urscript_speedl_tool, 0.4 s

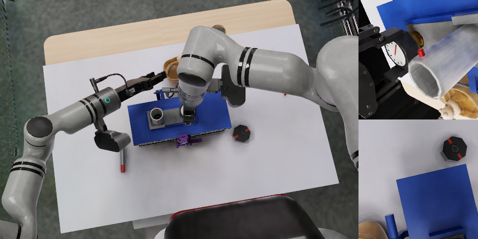R 20 829 175, -3 100 -4, -2 -4 -100, 42. L -61 828 261, 67 50 54, -68 71 18, 40. Camera 984, 0 98 18, 100 0 0

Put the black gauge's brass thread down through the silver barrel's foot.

speedl(in_tool([0.000, -0.001, 0.005, 0.00, 0.00, 1.28]), a=5) # right
rq_move(255) # right
speedl(in_tool([0.000, 0.000, 0.000, 0.00, 0.00, 0.00]), a=5) # left
rq_move(101) # left
